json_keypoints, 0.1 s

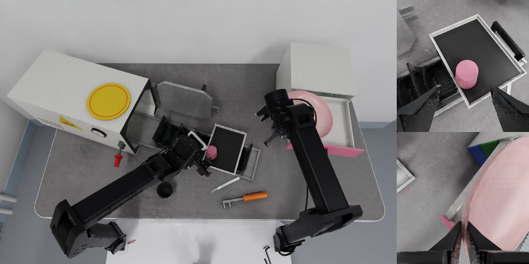R 349 -294 256, 32 -37 -87, 51 -71 49, 4. L 291 -10 171, 46 -51 -72, -74 -67 0, 60. Camera -3 3 982, 42 0 -91, 0 -100 0
{"right": {"points": [310.8, -249.7, 361.0, 342.5, -285.9, 250.4, 354.9, -302.8, 262.2]}, "left": {"points": [235.8, 52.0, 258.1, 262.0, -36.6, 171.7, 321.0, 17.1, 171.3]}}

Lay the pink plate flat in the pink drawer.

{"right": {"points": [319.7, -281.4, 356.6, 346.8, -324.6, 247.5, 357.0, -338.6, 257.4]}, "left": {"points": [236.8, 51.0, 258.1, 263.6, -37.2, 171.7, 321.9, 16.2, 171.5]}}
